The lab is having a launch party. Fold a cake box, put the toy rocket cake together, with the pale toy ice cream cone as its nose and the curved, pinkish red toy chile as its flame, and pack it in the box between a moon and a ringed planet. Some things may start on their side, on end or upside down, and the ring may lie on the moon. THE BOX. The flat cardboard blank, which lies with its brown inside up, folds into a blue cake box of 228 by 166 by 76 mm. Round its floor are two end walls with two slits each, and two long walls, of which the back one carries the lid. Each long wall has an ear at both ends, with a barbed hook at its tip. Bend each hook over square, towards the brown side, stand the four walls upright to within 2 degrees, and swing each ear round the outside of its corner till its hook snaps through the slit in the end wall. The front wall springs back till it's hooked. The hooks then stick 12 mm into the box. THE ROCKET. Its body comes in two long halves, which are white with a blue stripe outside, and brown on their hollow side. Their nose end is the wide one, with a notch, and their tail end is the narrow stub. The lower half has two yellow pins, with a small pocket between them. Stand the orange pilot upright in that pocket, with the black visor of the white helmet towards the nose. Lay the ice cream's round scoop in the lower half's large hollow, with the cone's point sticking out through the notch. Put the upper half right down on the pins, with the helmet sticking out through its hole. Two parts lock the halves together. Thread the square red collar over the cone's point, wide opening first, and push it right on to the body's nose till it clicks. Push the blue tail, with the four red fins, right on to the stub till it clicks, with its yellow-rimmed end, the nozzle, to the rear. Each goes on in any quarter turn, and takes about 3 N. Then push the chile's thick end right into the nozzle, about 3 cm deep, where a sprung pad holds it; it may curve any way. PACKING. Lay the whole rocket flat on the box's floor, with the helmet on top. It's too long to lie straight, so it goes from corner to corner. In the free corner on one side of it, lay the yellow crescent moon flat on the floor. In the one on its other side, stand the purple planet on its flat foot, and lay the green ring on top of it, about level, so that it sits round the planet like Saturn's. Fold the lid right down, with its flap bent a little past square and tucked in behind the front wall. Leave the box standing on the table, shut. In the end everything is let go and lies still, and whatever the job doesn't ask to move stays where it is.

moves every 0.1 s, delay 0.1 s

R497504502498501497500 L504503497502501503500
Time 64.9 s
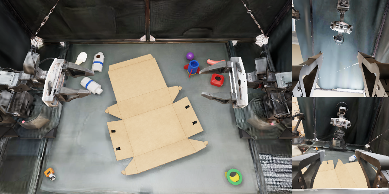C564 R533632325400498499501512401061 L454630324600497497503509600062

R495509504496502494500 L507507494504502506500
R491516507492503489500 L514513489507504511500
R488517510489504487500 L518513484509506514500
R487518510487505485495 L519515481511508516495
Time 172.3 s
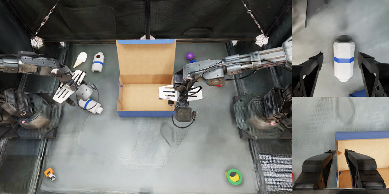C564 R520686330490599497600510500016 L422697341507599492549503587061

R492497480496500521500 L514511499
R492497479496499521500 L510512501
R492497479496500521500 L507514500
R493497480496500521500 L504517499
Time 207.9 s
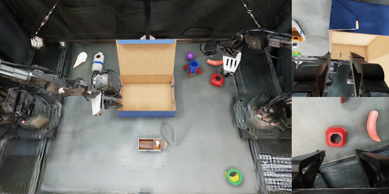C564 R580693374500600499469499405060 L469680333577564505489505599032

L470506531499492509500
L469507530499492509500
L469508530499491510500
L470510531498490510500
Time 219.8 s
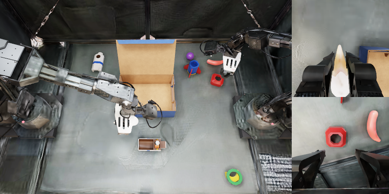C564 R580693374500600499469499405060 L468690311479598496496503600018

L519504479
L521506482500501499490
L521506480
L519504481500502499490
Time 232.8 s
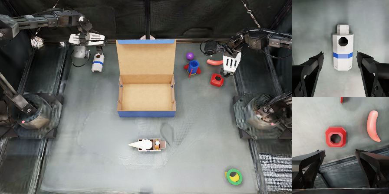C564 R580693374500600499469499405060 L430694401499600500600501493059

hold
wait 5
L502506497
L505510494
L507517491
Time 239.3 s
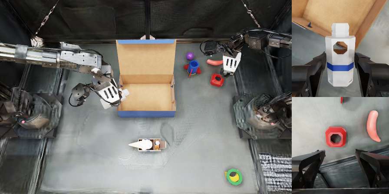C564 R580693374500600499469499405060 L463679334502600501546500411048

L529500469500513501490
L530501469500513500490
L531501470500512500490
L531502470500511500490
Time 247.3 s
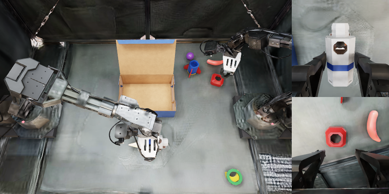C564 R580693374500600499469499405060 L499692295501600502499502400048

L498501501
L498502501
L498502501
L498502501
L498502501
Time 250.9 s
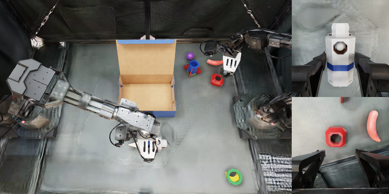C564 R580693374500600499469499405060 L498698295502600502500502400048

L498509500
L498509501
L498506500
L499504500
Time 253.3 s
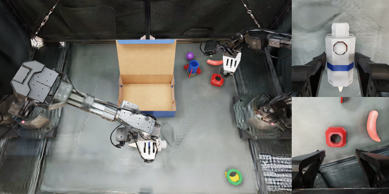C564 R580693374500600499469499405060 L498702295501600502500502400048

L500504500
L500503500
hold
L500502501
L500502502
L499502501
L499502500
hold
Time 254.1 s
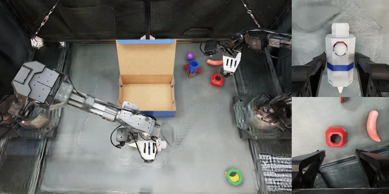C564 R580693374500600499469499405060 L498703295501600502500502400048

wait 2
R498503499
R496505498
R494510497 L500501500500500501514
R492513494 L500501500500500501506
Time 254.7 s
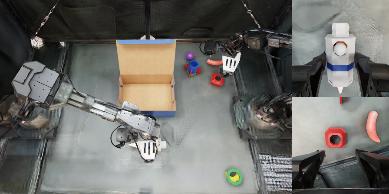C564 R580694374500600499468499405060 L498703295501600502500502400049

R492515493 L500500501500500501510
R493515494500499500500 L501497499500500500505
R496515496 L502497499
R498515497 L503497499
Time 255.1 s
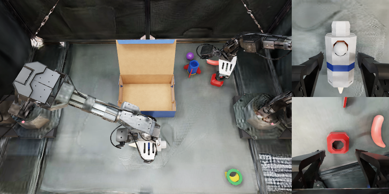C564 R577699373500600499469499405060 L497704295499600503500503400060

R499514497 L506498499
R500514497 L508499499
R500513497 L509503500
R500514497 L510505501
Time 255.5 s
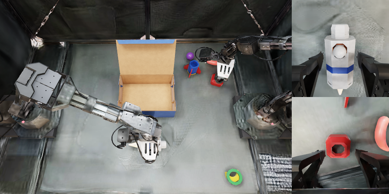C564 R577703373500600499469499405060 L499704295500600503500503400060

R499513497 L509506501
R499512497 L508506502
R500509497 L505505501
R500507497 L503503502
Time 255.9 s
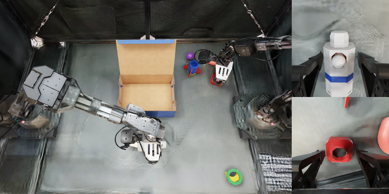C564 R577707373500600500469499405060 L501706295500600503500503400060

R500504497 L502501502499500499494
R500503496 L501500501499500499494
R501502496 L501500502
R500502497 L499500502
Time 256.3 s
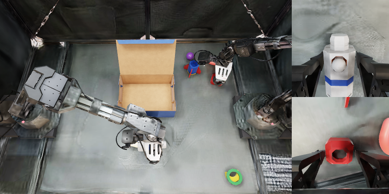C564 R577708373500600500469499405060 L502707295501600502501502400055

R500501497 L499500502
R500501497
R500501497500500500486 L500500501500500500487
R500500498500500500486 L500499501500500500487
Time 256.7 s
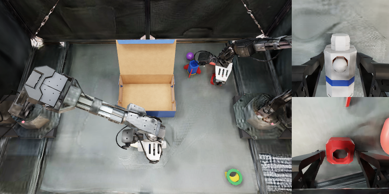C564 R577709372500600499469499405057 L502707295500600502501502400052

R500500499500500500492 L500499500500500500493
R499500500500500501492 L500499500500500500495
R499500500500500501492 L500499501500500500495
L499499500500500500494
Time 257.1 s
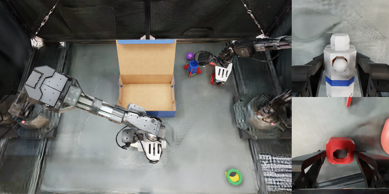C564 R577709372499600499469499405055 L502707295500600502501502400048

L500499500501500500486
hold
hold
hold
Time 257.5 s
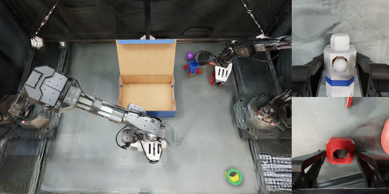C564 R577709372499600499469499405055 L502707295500600502500502400048

hold
L500496499
L500492499
L501484500499499500490
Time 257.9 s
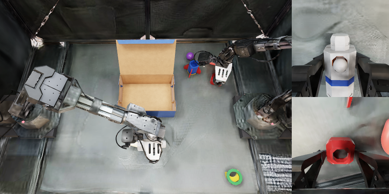C564 R577709372499600499469499405055 L502707295500600503500503400048

L501477499499497499490
L502475498499492498490
L503476498499487497490
L502481498499483497490
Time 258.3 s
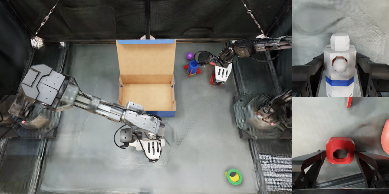C564 R577709372499600499469499405055 L500703296497600503507503400048

L501484498498480497490
L499488498498479498490
L497490498499479498490
L496492498499479498490
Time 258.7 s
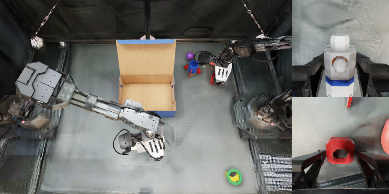C564 R577709372499600499469499405055 L500699296498600502533503406048

L495492497499479499490
L495492496499480498490
L494492495498480498490
L494493494498480498490
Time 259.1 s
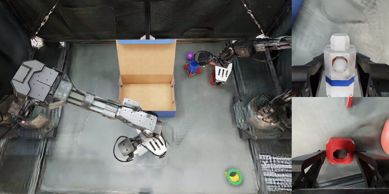C564 R577709372499600499469499405055 L497698297498600502558503419048

R500499500 L495493495498480499490
R500494500 L494493494498480499490
R500488500 L494493495499479499490
R500477500502500501490 L494492494499479498490
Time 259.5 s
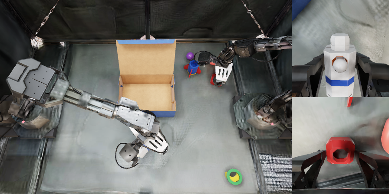C564 R577708372499600499469499405055 L495697297498600502578503437048

R498468500504500502490 L494493494499480498490
R495464498509499507490 L493492494498480499490
R493464495513498511490 L493494495498480499490
R493468490515498513490 L494493495498479498490
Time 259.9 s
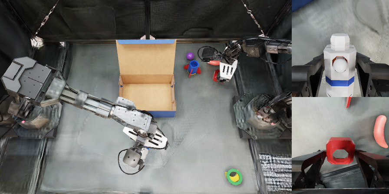C564 R577698371494600505469503405055 L493696297497600501592503461048

R495472487516498514490 L494493495499479498490
R495476486516498516490 L494493494499480499490
R496479486515498516490 L494494494499480499490
R492483487514497516490 L493494495498480499490
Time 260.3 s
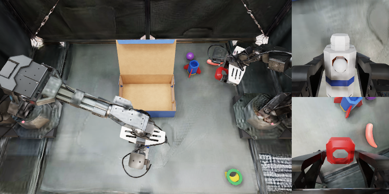C564 R576688367476594525469517406055 L490695297497600501599503489048

R489485487513496516490 L493494495498480499490
R476488489510495517490 L493494495498480499490
R464490491507494518490 L494494495499480498490
R470493494504495512490 L496495494499487498490
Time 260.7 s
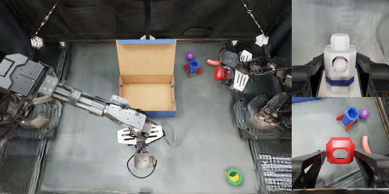C564 R570683363456582537469525408055 L487694297497600500599503516048

R469495494501495511490 L497496493499490498490
R465497493500495511490 L497496494499489498490
R458497491500494512490 L497495495499487499490
R469498492500495508490 L498495495499492499490
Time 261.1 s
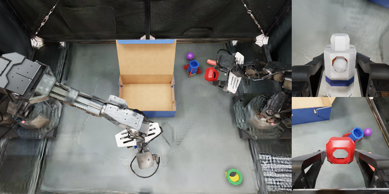C564 R559681361442573537471523407055 L486694296497600500595503532048

R470498490499496508490 L498496495499492499490
R466497487498496510490 L497495495499489498490
R459497482498494512490 L496495494499487498490
R469497487499495509490 L498495494499492498490
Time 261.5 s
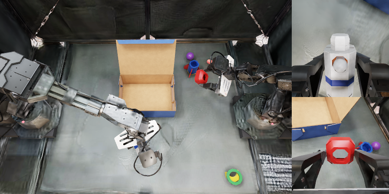C564 R547680357432566533473519406055 L484693296497600500589503545048

R471497485499496510490 L498496494499492499490
R468495482498496512490 L497496494498489499490
R464496475497495513490 L497495495498487498490
R474497482498496509490 L497496495499492499490
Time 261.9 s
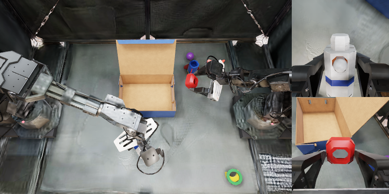C564 R537678351422556528476515404055 L483693296497600499582503557048

R476498479498496509490 L498496495499492499490
R473497475498496511490 L497496495499489499490
R469496467497495513490 L496496495499487499490
R479498477497496509490 L497496494499492498490
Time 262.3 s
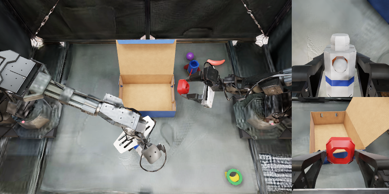C564 R528677344414546523480510403055 L482692296497600499573503568048

R482496475498496510490 L498496494499492498490
R481495471498496511490 L497496494499489498490
R479496461497494513490 L497496494499487499490
R483495459497494514490 L497496494499486499490
